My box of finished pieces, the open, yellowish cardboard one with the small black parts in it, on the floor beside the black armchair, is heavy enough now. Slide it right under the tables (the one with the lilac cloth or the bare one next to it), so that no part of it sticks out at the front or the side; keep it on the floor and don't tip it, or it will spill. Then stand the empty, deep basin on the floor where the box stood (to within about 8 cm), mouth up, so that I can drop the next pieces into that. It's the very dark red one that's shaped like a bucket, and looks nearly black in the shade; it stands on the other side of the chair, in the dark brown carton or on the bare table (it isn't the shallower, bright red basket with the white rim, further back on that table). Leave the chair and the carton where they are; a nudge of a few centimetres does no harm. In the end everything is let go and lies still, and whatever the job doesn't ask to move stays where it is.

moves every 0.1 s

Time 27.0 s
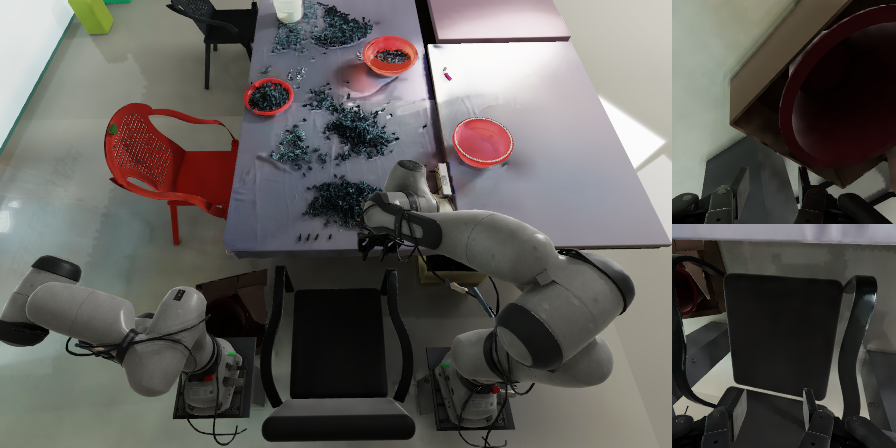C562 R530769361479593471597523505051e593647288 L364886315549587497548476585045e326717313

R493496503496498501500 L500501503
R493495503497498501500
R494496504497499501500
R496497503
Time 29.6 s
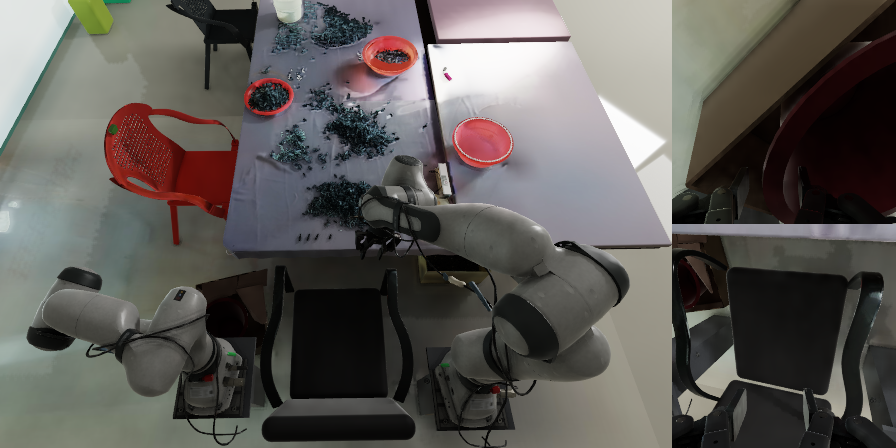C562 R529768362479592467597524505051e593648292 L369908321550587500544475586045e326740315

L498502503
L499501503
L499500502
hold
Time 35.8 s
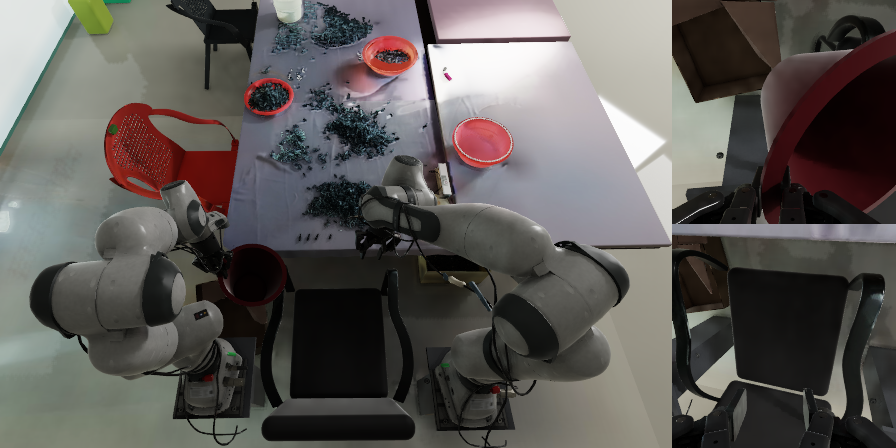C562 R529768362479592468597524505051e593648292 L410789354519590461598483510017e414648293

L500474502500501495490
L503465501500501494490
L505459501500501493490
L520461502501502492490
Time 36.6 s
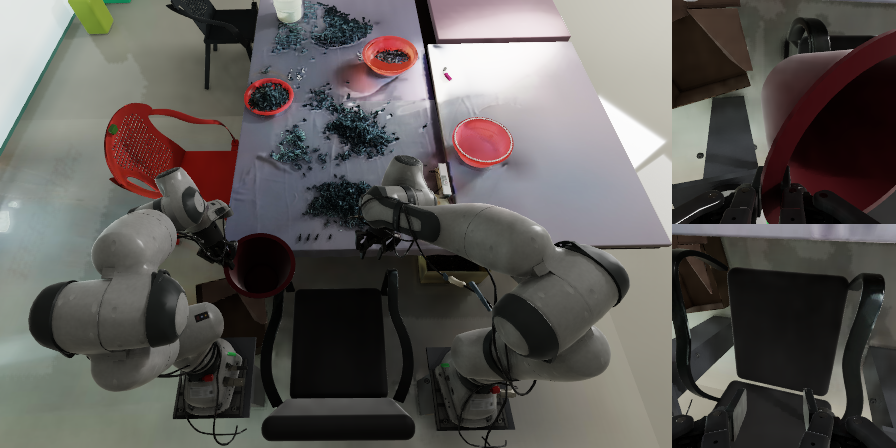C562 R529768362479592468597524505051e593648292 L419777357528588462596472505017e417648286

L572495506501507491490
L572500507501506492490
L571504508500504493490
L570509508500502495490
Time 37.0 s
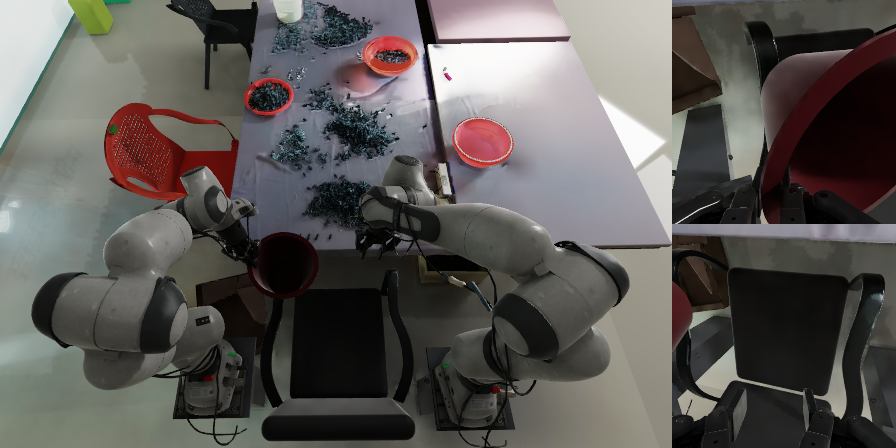C562 R529768362479592468597524505051e593648292 L440777358531587462594465496017e417648287

L571512508499501496490
L572515507498499497490
L572517506498499498490
L567516505498498498490
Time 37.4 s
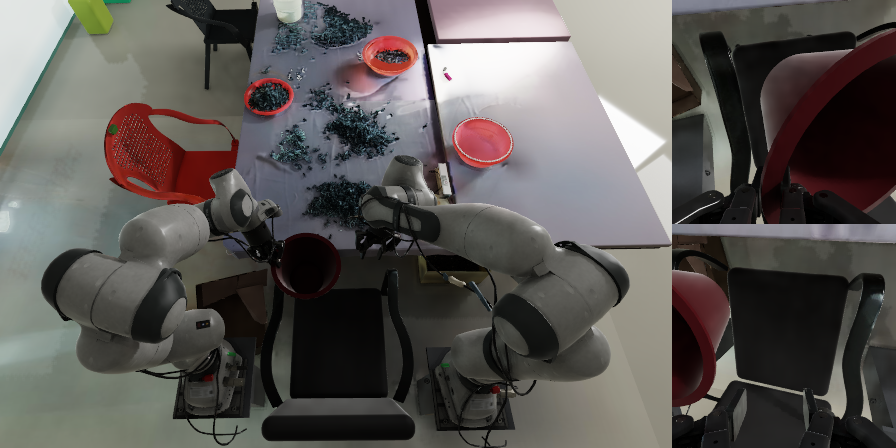C562 R529768362479592468597524505051e593648292 L455781360531587462593464494017e416648293

L562514505498498498490
L550510504497497498490
L541507503497497498490
L529503503498497498490
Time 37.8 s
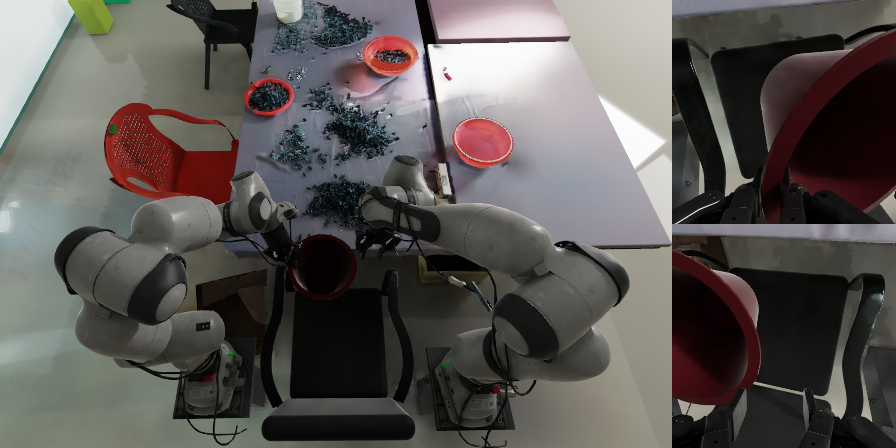C562 R529768362479592468597524505051e593648292 L469786361531587461593464494017e415648303

L521500502498497499490
L516498501499497499490
L514497500
L513497500
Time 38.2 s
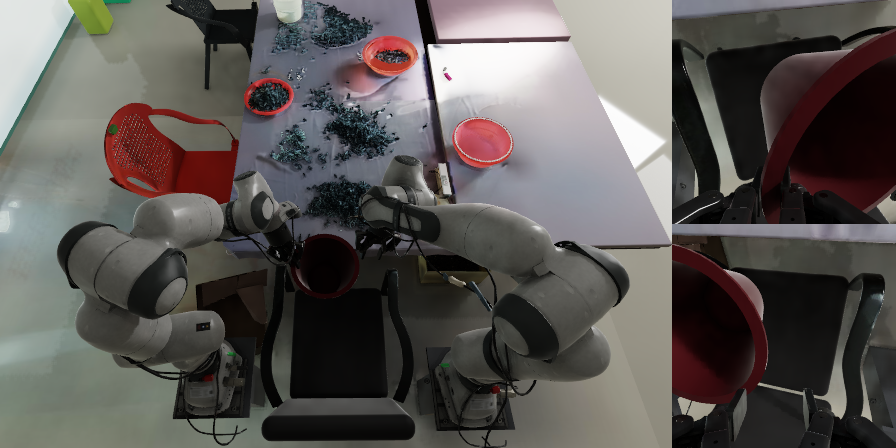C562 R529768362479592468597524505051e593648292 L470786362532586461593463495017e415649305

L513497499
L511497499
L508498499
L504499500
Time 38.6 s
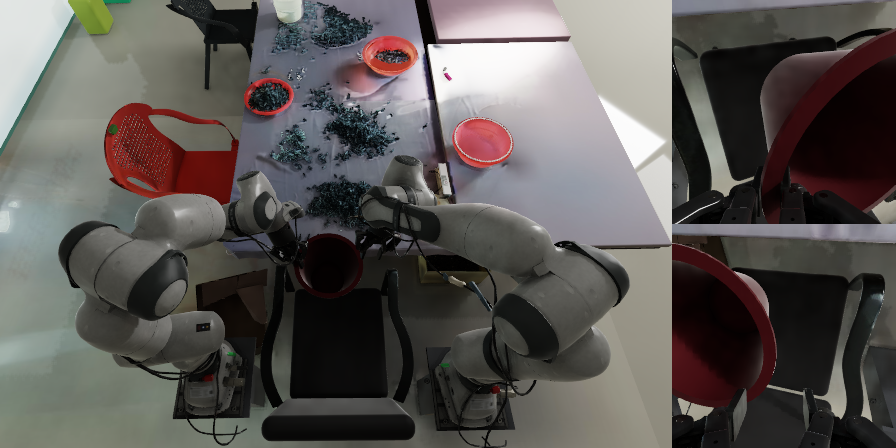C562 R529768362479592468597524505051e593648292 L473785361533586461593463497017e415649305

hold
hold
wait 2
R494514502501500503500
R489528504502500506500
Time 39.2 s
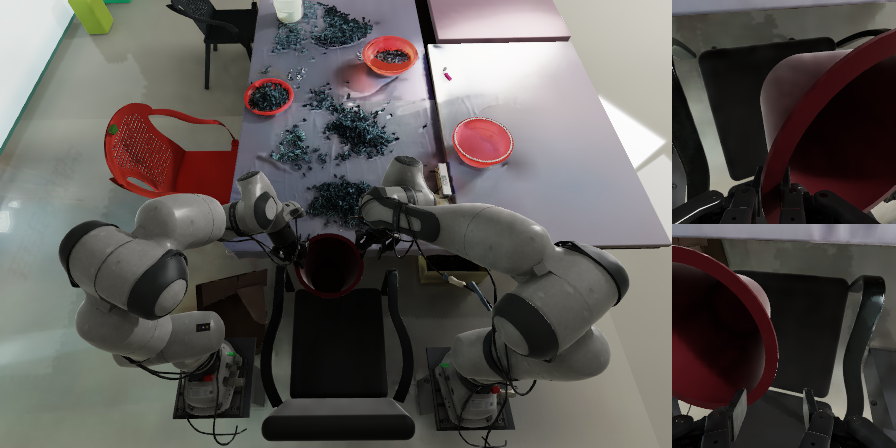C562 R528769363478592469597525505051e593648293 L474785361533586461593463497017e415649305

R486538503501500506500
R486541501500499505500
R486540500499499504500
R484538500499499503500
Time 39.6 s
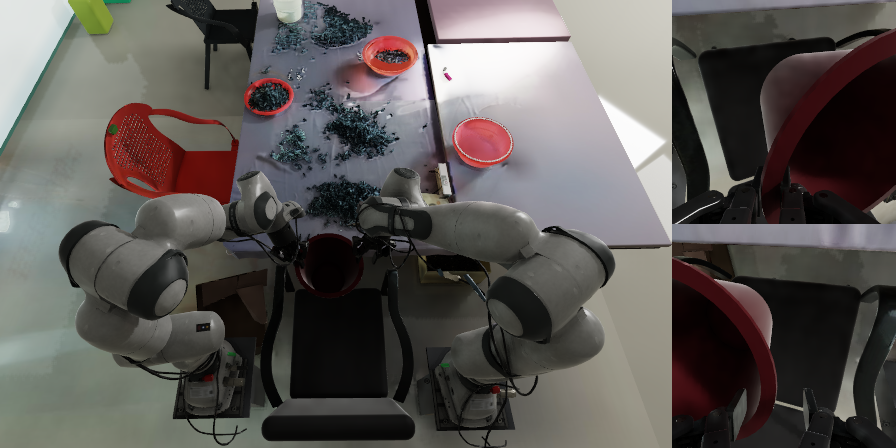C562 R525781364474592470596529506051e592649300 L474785361533586461593463497017e415649305

R486530500
R488523500
R491512500
R493504501
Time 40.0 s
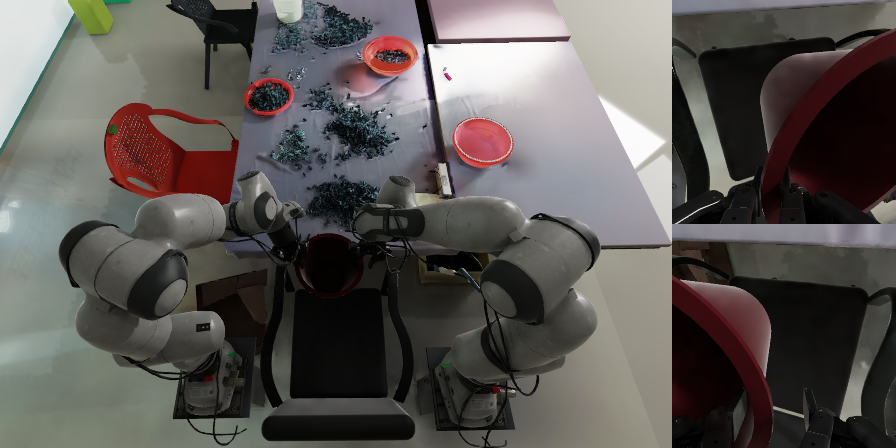C562 R523789363473591469595530505051e591651307 L474785361533586461593463497017e415649305

R494499501
R495497502
R495497501
R495497501
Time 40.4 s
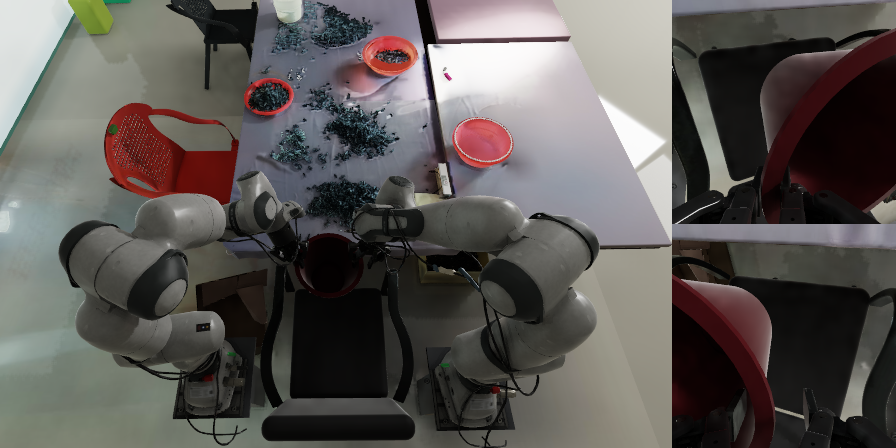C562 R523789363473591469595530506051e591651308 L473785361533586461593463497017e415649305

R496498501
R498499501
hold
hold
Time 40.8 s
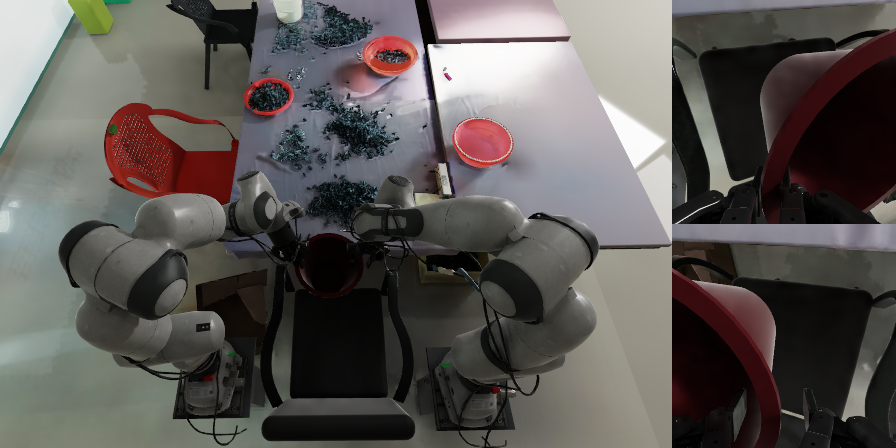C562 R522788364473591470595530506051e590651308 L473785361533586461593463497017e415649305

hold
hold
R501500500500500500460
R501500500500500500460
R501500500500500500460
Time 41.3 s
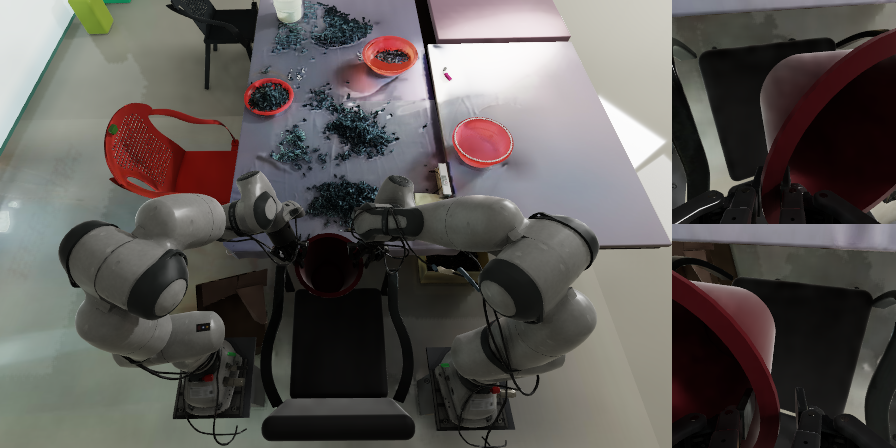C562 R522788364473591470595531506033e590651308 L473785361533586461593463497017e415649305

R500500500500500500462
R500500499500500500472
R502501499500500499481
R503501499500500499484
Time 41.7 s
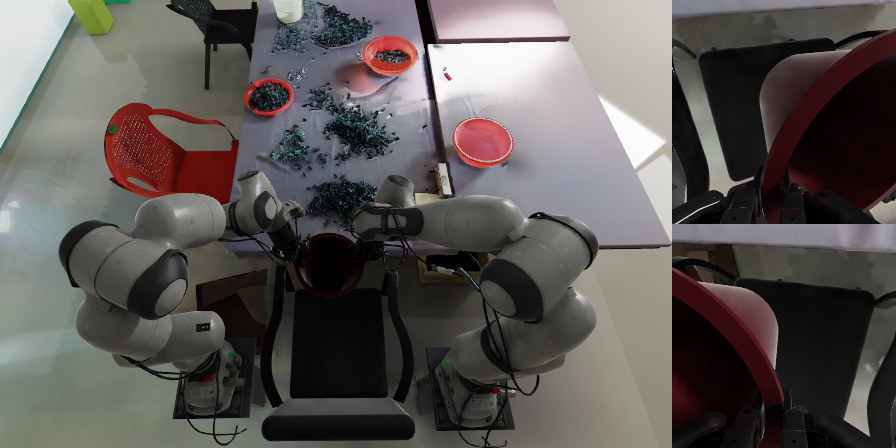C562 R521788364472591470595531506016e590651308 L474785362534586461593463497017e415649305

R503501499500500499484
R503501499500500499484
R503501499
R503501499
R503501499
R503501499
R503501499
R503501499
R503501499
R503501499
R503501499
R503501499
R503501499
R503501499
R503501499
R503501500
R503500500
R503500500
R503500500
R503500500 L498500500500500500535
R503500500 L498500500500500500535
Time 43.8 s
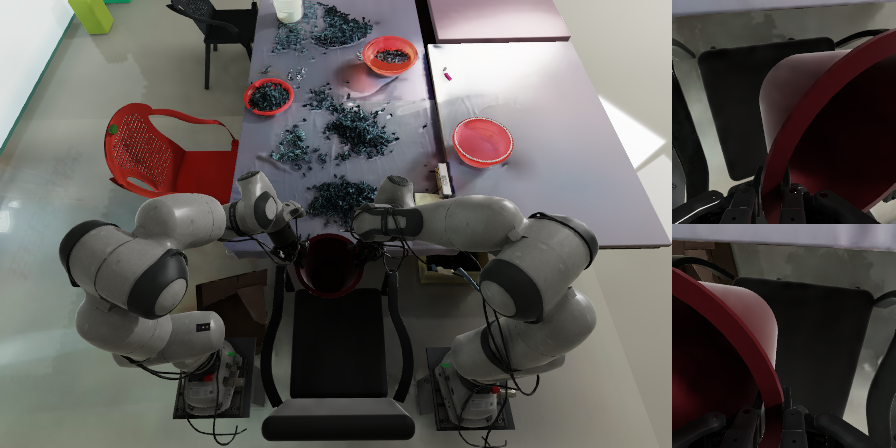C562 R522789363473591469595530506016e590651308 L474785361534586461593462497022e415649305

R503500500 L498499500500500500534
R495496502 L498498499500500500524
R490493504 L497492499500500501515
R489492504 L496485499500500501505
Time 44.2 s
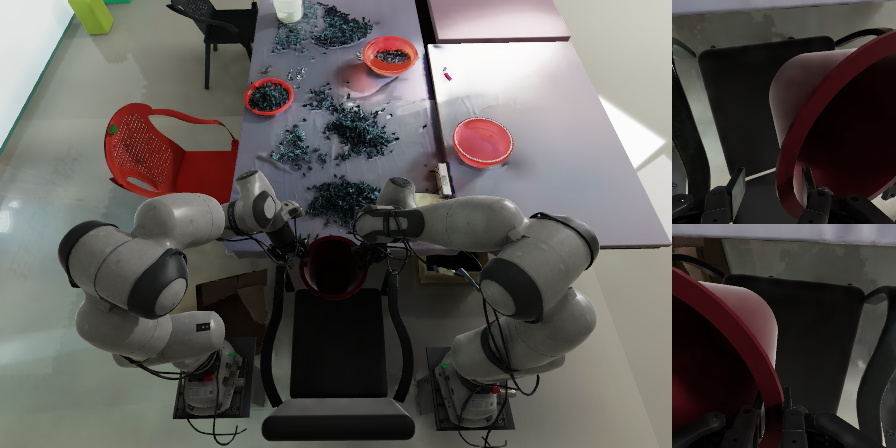C562 R525790363475592469596529506016e591651308 L473785361534585460592462497052e415649304

R489493504 L493474500
R490494503 L491465501
R499493500 L484454502
R509492499 L478446502
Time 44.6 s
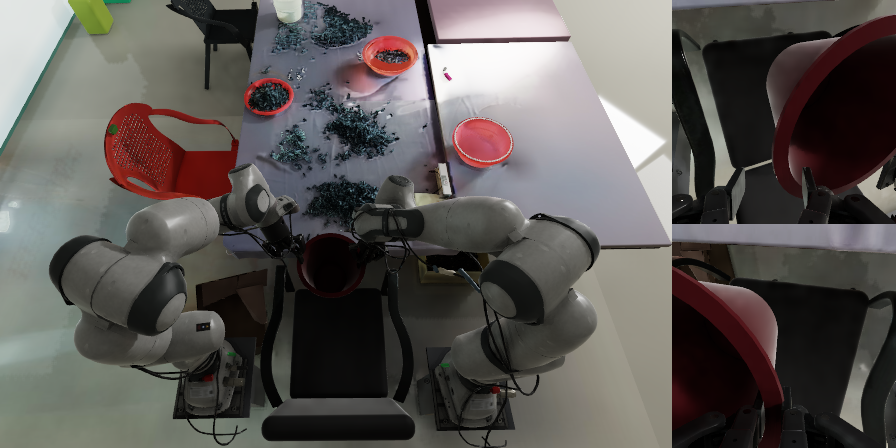C562 R523788364474592470595530507016e591651307 L470777361534585459592462497052e416648298

R526487497499501499490 L467447502
R540483495 L458451502
R558477493498500498490 L451458501
R571473491499500497490 L447463501
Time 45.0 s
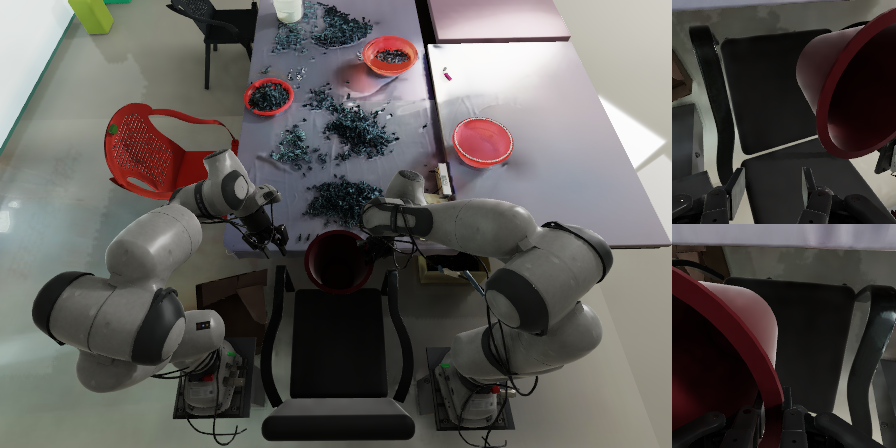C562 R531783364474591469596529503016e592649301 L456761361534585460592462497052e417648283

R579472489499500497490 L451469500
R583473487500499496490 L457474500
R585479485500499497490 L468480500
R585485483500499497490 L477485500
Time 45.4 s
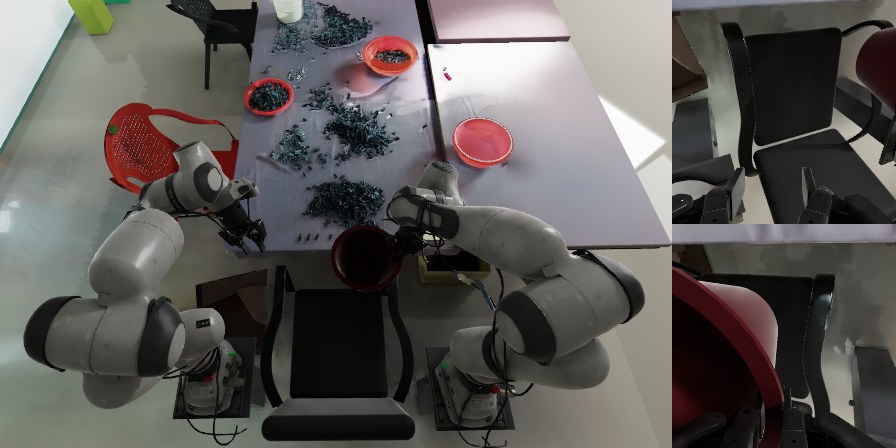C562 R553775363476592469597526501016e595647288 L443753360534585461592462498052e417649277

R585492482500500498490 L488491501
R585498481500500499490 L495495502
R584501481500501500490 L499497503
R583503481e508501480 L500498503
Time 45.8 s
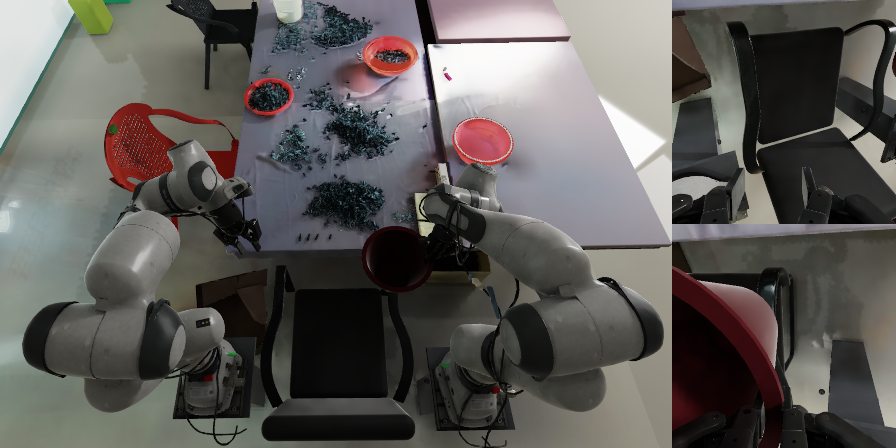C562 R578773361476592470597524497016e596647279 L441752360534586461593462497052e417650276

R581503481500501501490e509501485 L501498503
R580503481 L501498503
R578504481500501501490 L501499502
R578506481500501501490
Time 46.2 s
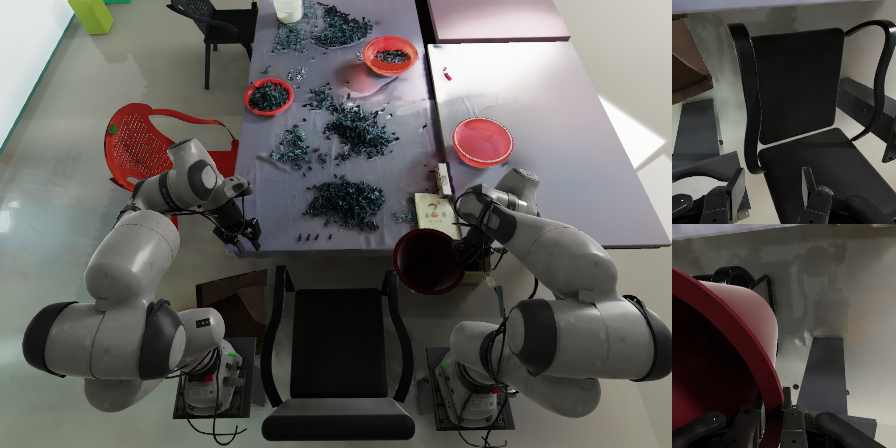C562 R602774358475593472597524493016e599647277 L440751361533586461593463496052e417650276

R576512480499501501490
R575518480499502501490 L502501500
R571531480499503501490 L502501500
R568542482499503501490
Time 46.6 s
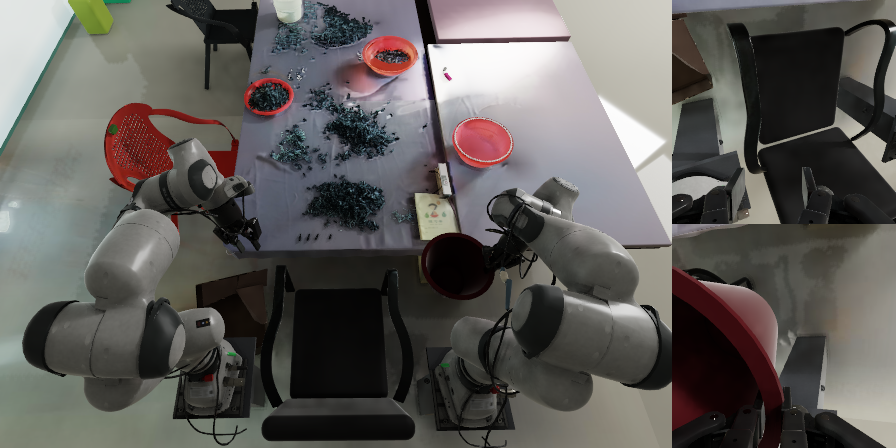C562 R623777354474593474596524487016e602647280 L441751361533586461593463496052e417650276

R560556483498504501490
R554565482498504501490
R544574482498505502490
R537580481498505502490
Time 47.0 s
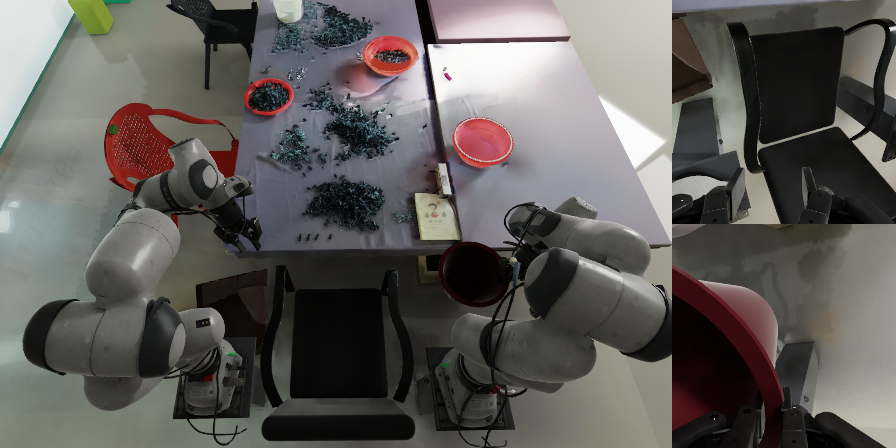C562 R639793350472593477595523479016e610648293 L441752361533586461593463497052e417649276

R530583481498505502490
R524585482498506502490
R521586483498506502490
R521586483498506502490
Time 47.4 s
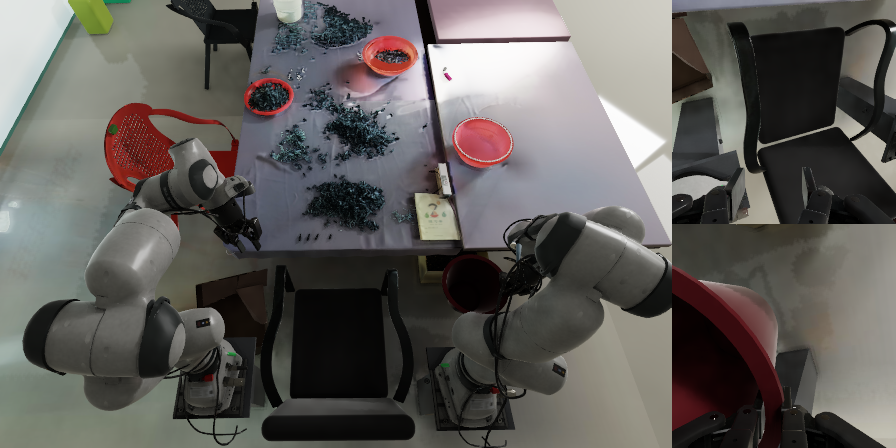C562 R645815346470593479593523471016e621654312 L441752361533586461593463497052e417649276

R522586485498506502490
R521588486499506502490
R518590488499506502490
R515591488499506502490
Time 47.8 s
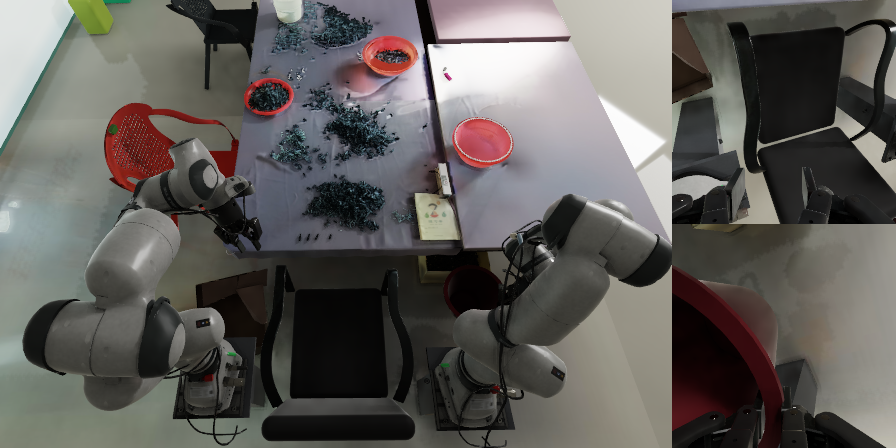C562 R650834343468593481590523463016e633665327 L441752361533586461593463497052e417649276

R511592490499506502490
R508593491499506502490
R505594492500506502490
R502595493500506502490
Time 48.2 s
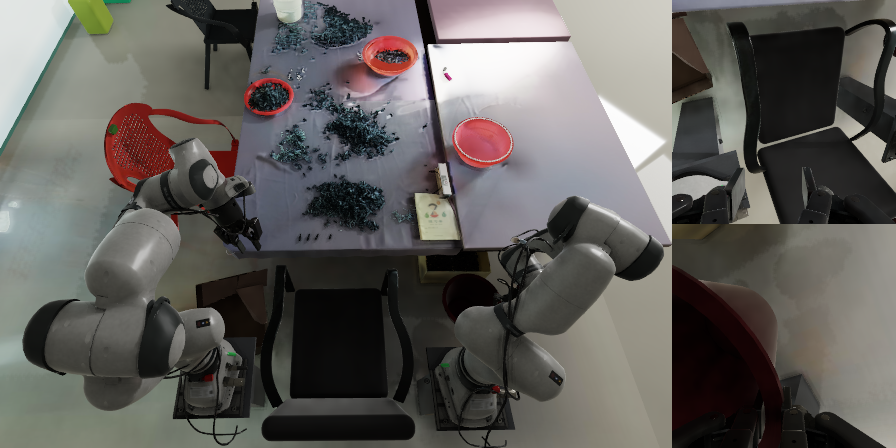C562 R653859342467593483586522454016e649687338 L441752361533586461593463497052e417649276

R499595493501507503490
R497595494501507502490
R495588494501506502490
R494581494501505502490
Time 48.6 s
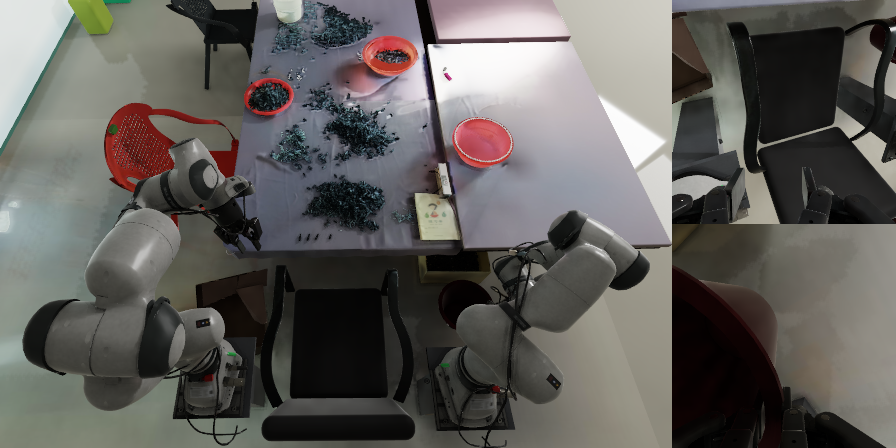C562 R654880342465593486582523447016e659707341 L441752361533586461593463497052e417649276

R494566494501503502490
R494552495
R495535494
R495522494
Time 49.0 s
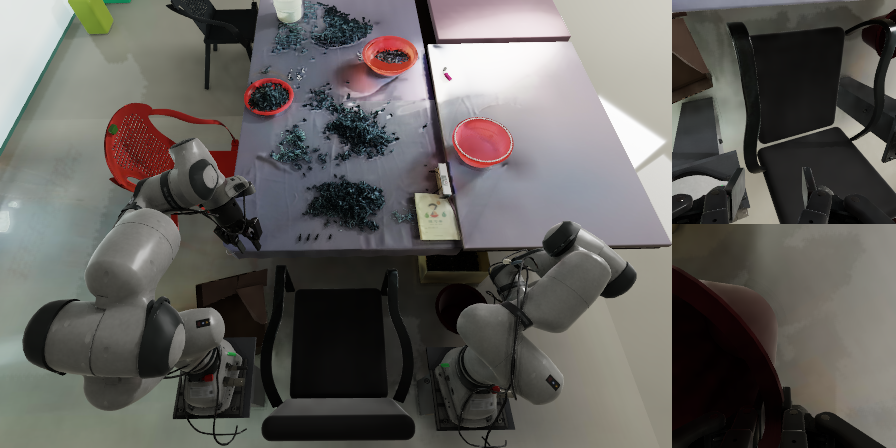C562 R653895342464592488579524444016e662722341 L441752361533586461593463497052e417649276

R494514493
R494510491
R493508490
R492508488
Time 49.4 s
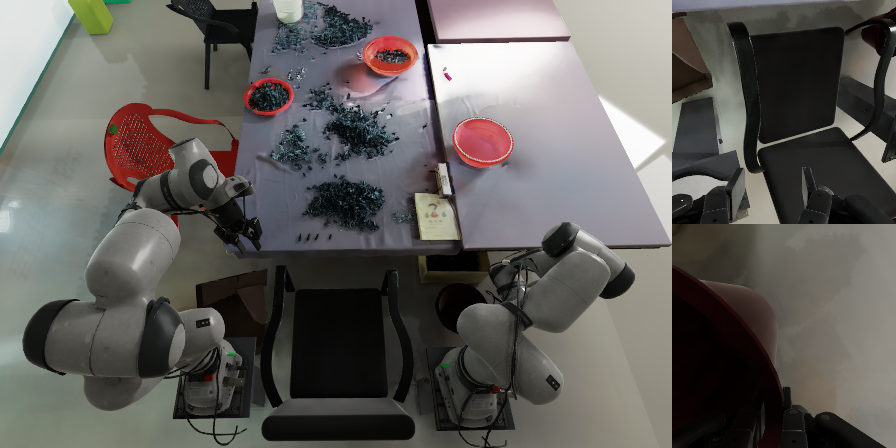C562 R654896343464592488579524444016e663723341 L441752361533586461593463497052e417649276

R492508489
R494506492
R497504496
hold
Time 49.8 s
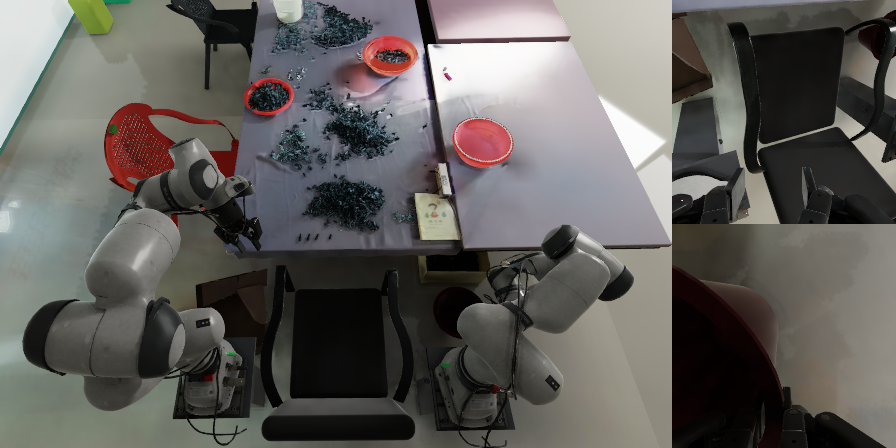C562 R652898340463592488580525445016e663725341 L441751361533586461593463497052e417650276

R501499502
R502498502
R501498501
R501498500
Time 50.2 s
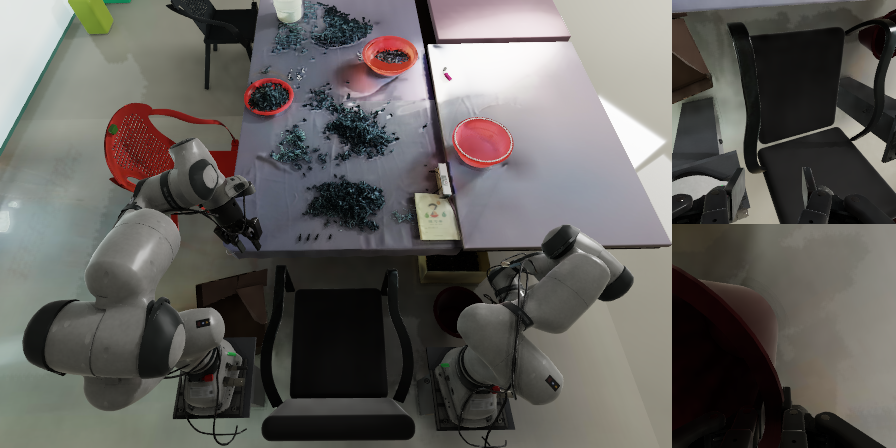C562 R652898340463592488580525445016e663726341 L441751361533586461593463497052e417650276

R500498500
R500498500
R500498500
R500498500
R500498500
R500502500
R500507500
R499514500
R499522501
R498527500
R497529500
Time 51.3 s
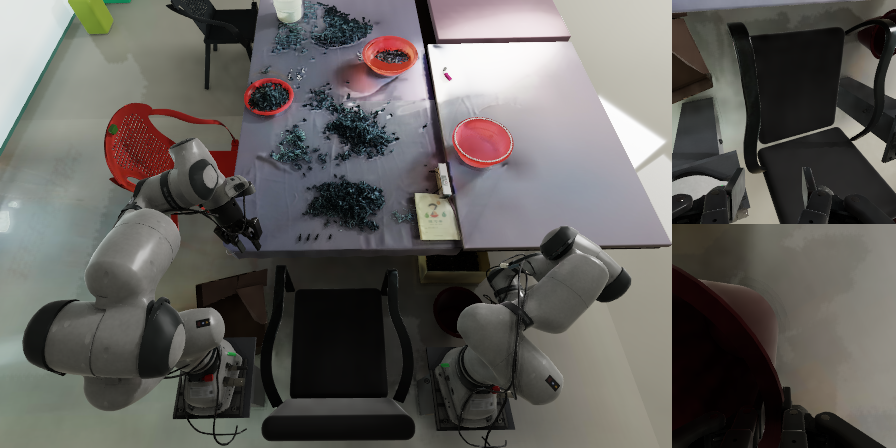C562 R652901341463592488580525445016e663728341 L441751361533586461593463497052e417650276

R497527500
R498524500
R498520500
R499516500
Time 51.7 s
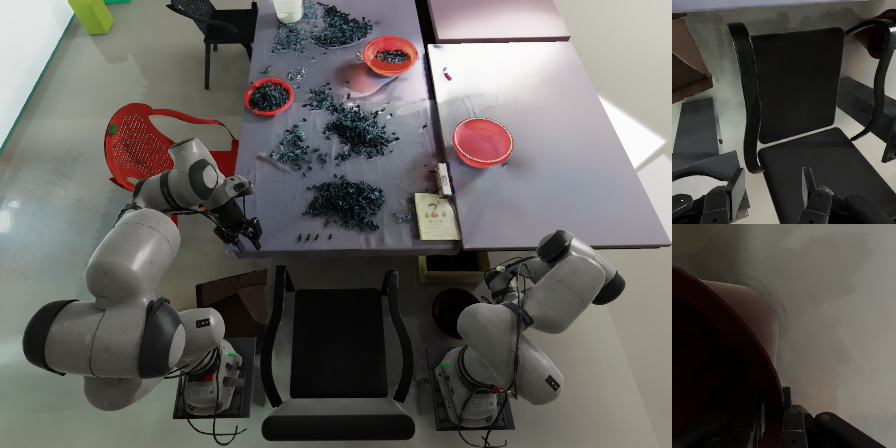C562 R652906341463592488579525445016e663733341 L441751361533586461593463497052e417650276

R499513500
R499510500
R498508499
R498507499
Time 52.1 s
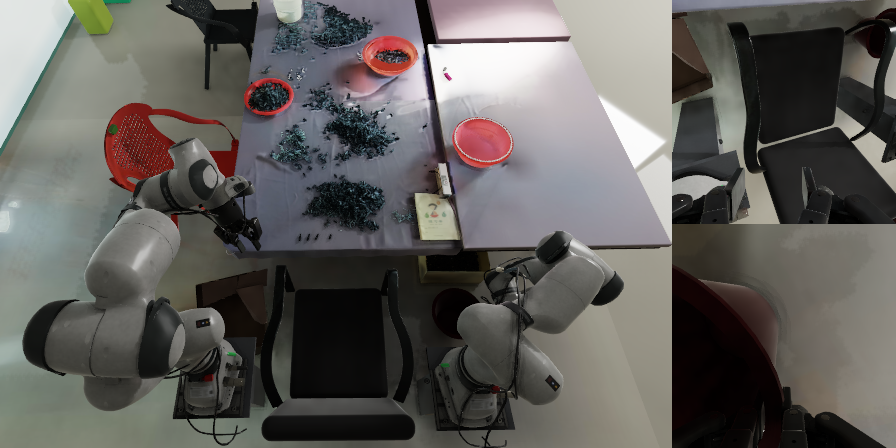C562 R652907341463592489579525445016e663734341 L441751361533586461593463497052e417650276

R497507499
R497507499
R498505499
R499503499
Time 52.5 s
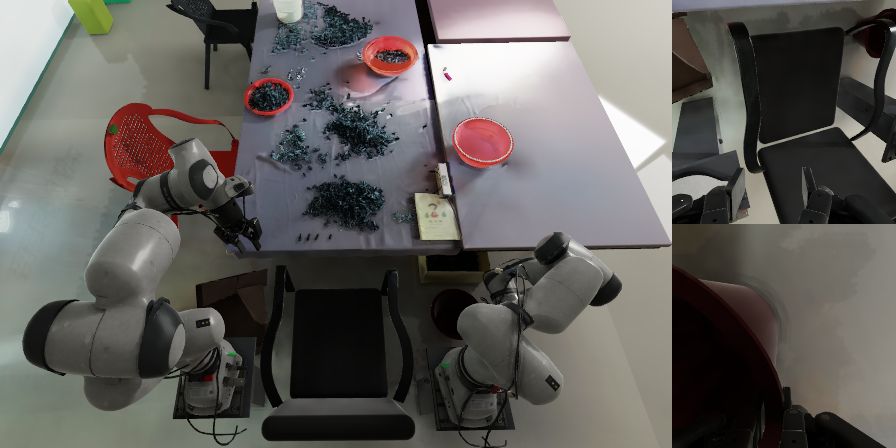C562 R651908341463592488579525445016e663736341 L441752361533586461593463497052e417650276

hold
hold
hold
R501499499
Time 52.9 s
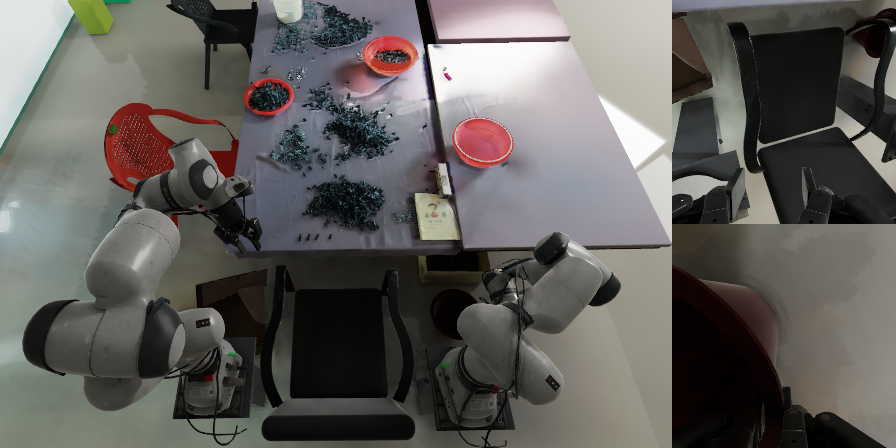C562 R651909341463592488580525446016e663736341 L441752361533586461593463497052e417650276

R501498498
R501498498
R501498498
R501498498
R500498498
R500498499
hold
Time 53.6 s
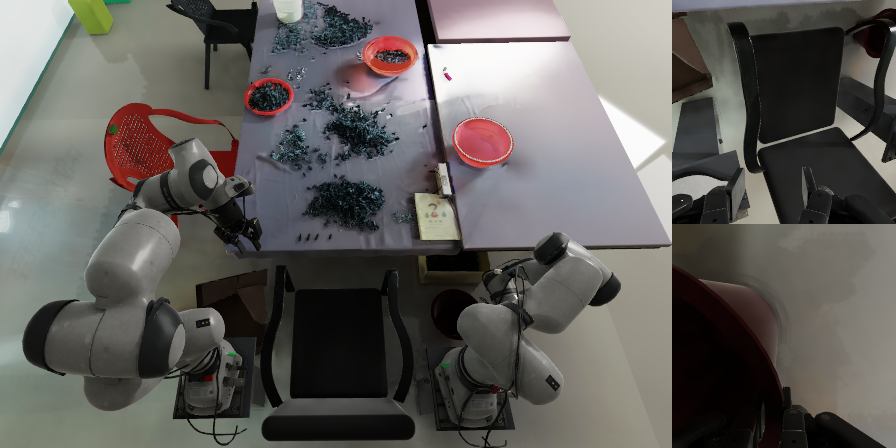C562 R652909341463592488580525445016e663736341 L441752361533586461593463497052e417650276

hold
R499499500500501500534
R499499500500501500534
R499499500500500500533
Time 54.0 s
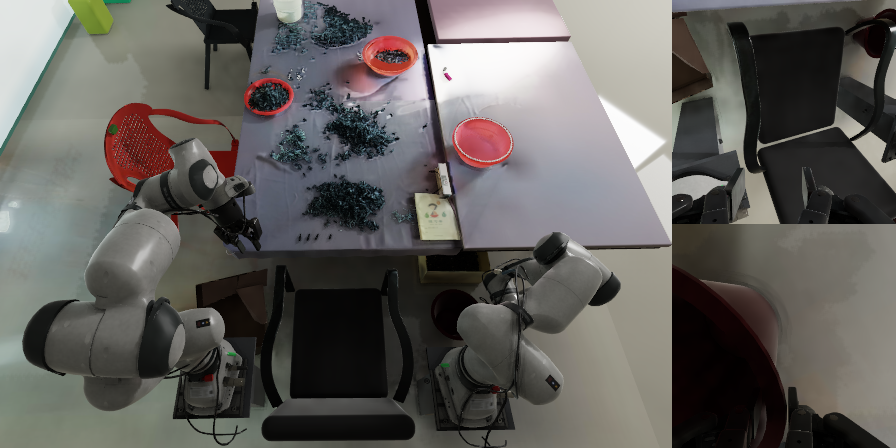C562 R652909341463592488580525445030e663736341 L441752361533586461593463497052e417650276

R500498500500500500524
R500497499500500500515
R500495499500500500506
R501488498
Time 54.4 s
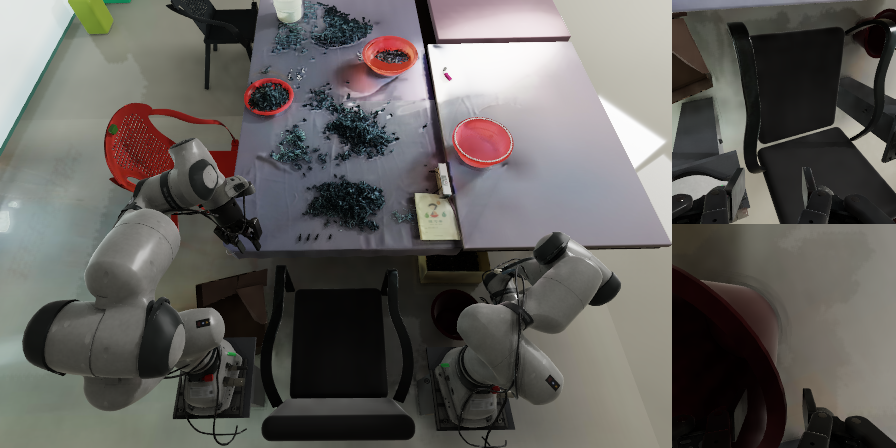C562 R652909341463592488580525445050e663736341 L441752361533586461593463497052e417650276

R503481497
R506468495
R508458493
R510442490
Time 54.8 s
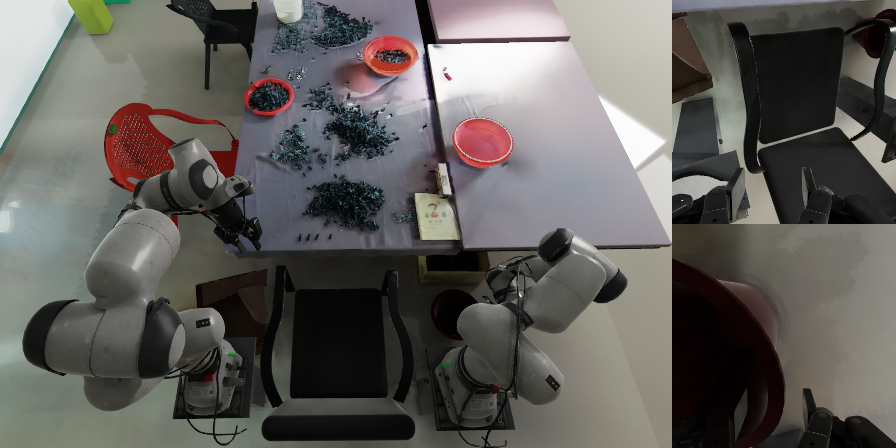C562 R654902340464592487580524445050e663728341 L441752361533586461593463497052e417650276

R511429489
R510427488
R509429489
R506442490
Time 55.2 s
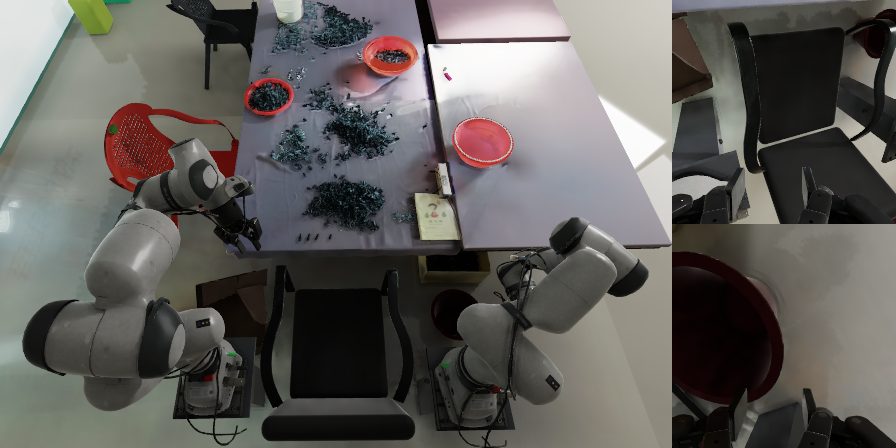C562 R658884338464592487580523444050e662712339 L441752361533586461593463497052e417650276

R503455492
R501473494
R499486495
R500495496
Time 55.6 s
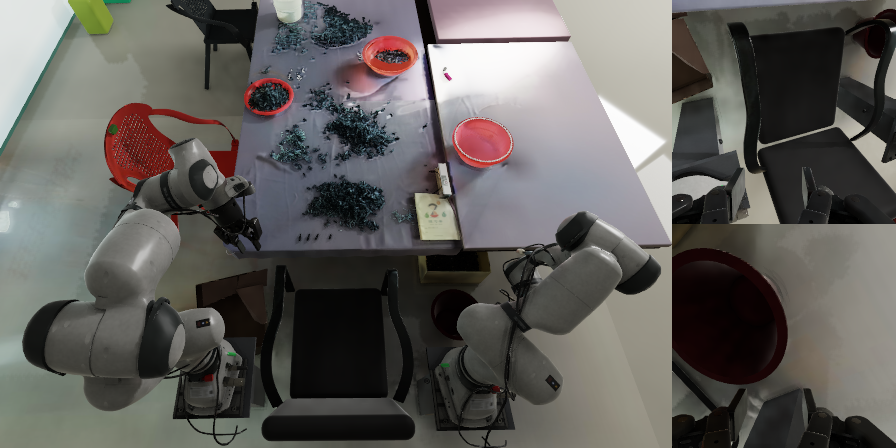C562 R658875337464592487579523444050e661702338 L441752361533586461593463497052e417650276

R501499497
R502500499
R503500500
R503500500
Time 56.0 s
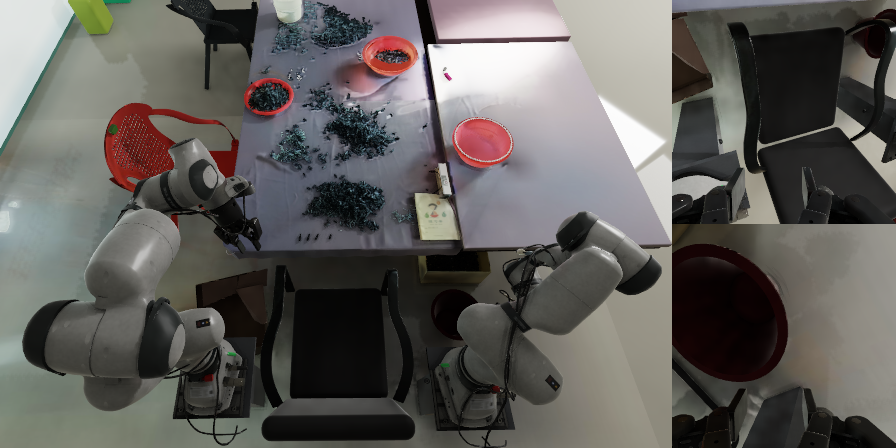C562 R658875336463592487579524444050e661702337 L441752361533586461593463497052e417650276

R503500501
R502500502
R501500503
R500500504
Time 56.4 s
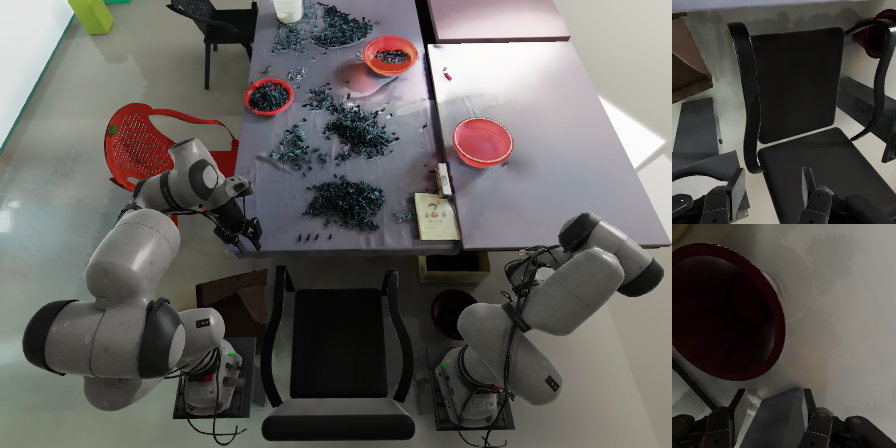C562 R659875335463592487580524445050e662702336 L441752361533586461593463497052e417650276

R499500504
R500500503
hold
hold
